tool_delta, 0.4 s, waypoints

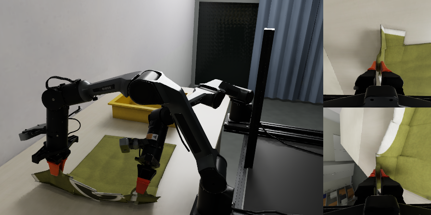R -54 517 629, -26 65 -71, -4 73 68, 12. L -303 498 689, -12 99 -9, 38 13 91, 12. Camera 596, 0 40 92, 100 -1 0

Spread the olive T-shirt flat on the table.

R501504498499499502488 L501497504503499500488
